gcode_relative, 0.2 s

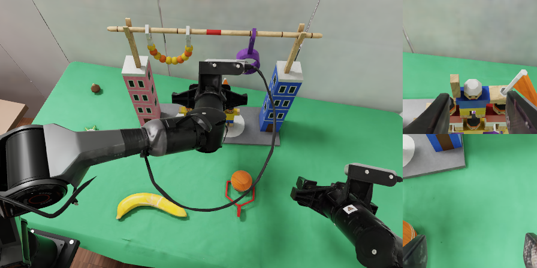R 256 -273 166, 67 16 -72, 7 -99 -16, 69. L 428 3 225, 84 13 -52, 17 -99 2, 39. Camera 10 -66 724, 49 11 -86, 21 -98 0

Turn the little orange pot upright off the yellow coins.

T1 G91 G1 X3.4 Y13.0 Z-12.7 A0.3 B-0.1 C0.9 S87.6
T2 G91 G1 X-10.6 Y5.1 Z6.2 A-0.5 B1.3 C-1.4 S39.0
